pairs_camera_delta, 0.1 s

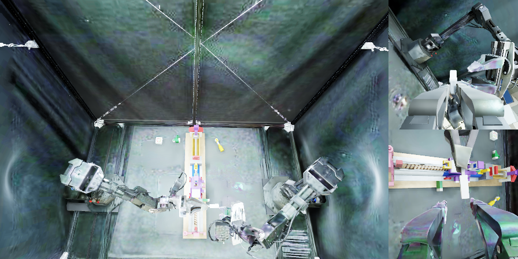R 116 335 869, -52 -6 85, 2 -100 -5, 29. L 47 321 906, 100 -1 1, 1 3 -100, 8. Camera 1216, 2 -45 -89

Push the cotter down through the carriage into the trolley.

R: position x=+0 y=+0 z=+0 grip=+1 | L: position x=-1 y=+10 z=+5 rotation rx=+1.2 ry=+0.0 rz=+1.2 grip=-8
